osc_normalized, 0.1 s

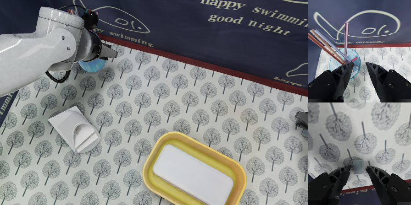R 534 -393 18, 20 -5 -98, 29 96 1, 46. L 570 233 102, 43 4 -90, -2 -100 -5, 32. Camera 268 -16 757, 29 9 -95, 27 -96 -1

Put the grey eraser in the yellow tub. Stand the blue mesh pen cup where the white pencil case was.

[0.003, -0.002, 0.002, -0.005, 0.002, 0.000, 0.71, 0.011, -0.003, -0.029, 0.000, 0.000, 0.000, 0.28]
